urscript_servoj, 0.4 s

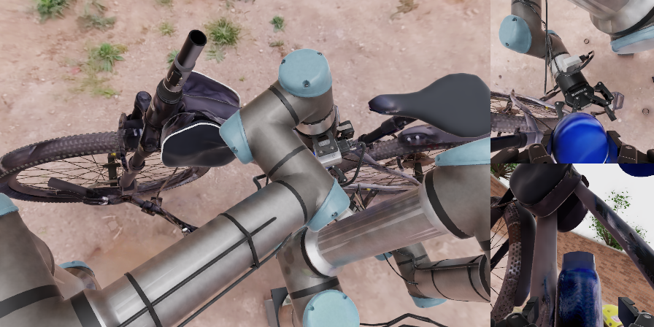R joints 8 -61 143 -69 -31 -41, 374 -284 530, 79 61 12, 48 -72 50, 87. L joints 27 -82 95 -119 -103 -68, 341 -278 719, -8 -34 -94, -8 94 -34, 63. Camera 77 -2 1422, 35 -13 -93, -16 -98 8
servoj([0.1349, -1.0594, 2.4979, -1.2098, -0.5354, -0.7239]) # right
rq_move(1) # right
servoj([0.4767, -1.4275, 1.6650, -2.0856, -1.8050, -1.1894]) # left
rq_move(73) # left

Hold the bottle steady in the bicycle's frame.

servoj([0.3799, -0.9731, 2.3872, -1.0298, -0.2975, -0.8886]) # right
servoj([0.4767, -1.4275, 1.6650, -2.0866, -1.8050, -1.1894]) # left
rq_move(189) # left
